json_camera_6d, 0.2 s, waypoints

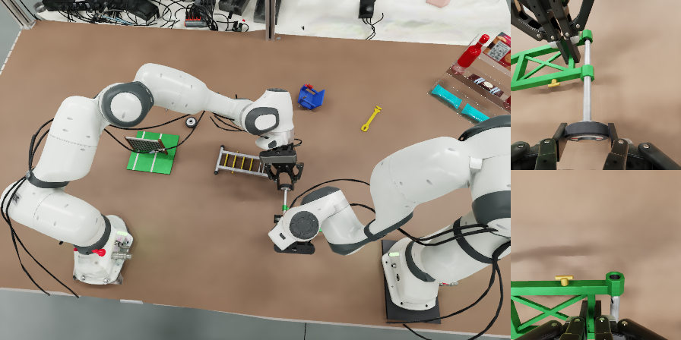R 125 170 1125, 2 9 100, -100 -7 3, 9. L 111 61 1181, 11 90 42, -96 0 27, 48. Camera 1162, 1 -39 -92
{"right": {"position": [0.125, 0.170, 1.125], "rotation": [-0.069, 0.993, -0.092, -0.997, -0.067, 0.025], "gripper": 0.009}, "left": {"position": [0.111, 0.061, 1.181], "rotation": [-0.243, 0.434, -0.867, -0.964, -0.005, 0.267], "gripper": 0.048}}

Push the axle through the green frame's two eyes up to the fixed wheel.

{"right": {"position": [0.125, 0.170, 1.125], "rotation": [-0.076, 0.993, -0.088, -0.997, -0.074, 0.026], "gripper": 0.000}, "left": {"position": [0.108, 0.074, 1.173], "rotation": [-0.227, 0.439, -0.869, -0.968, -0.002, 0.252], "gripper": 0.007}}
